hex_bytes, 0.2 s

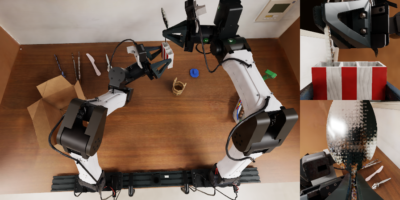R 55 415 399, -99 7 11, 12 17 98, 6. L 56 484 367, 87 -33 35, 32 -15 -94, 66. Camera 793, 0 93 36, 100 0 0

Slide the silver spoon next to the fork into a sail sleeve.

7F18007FB800800800F7F8008008007FE80A8055B9
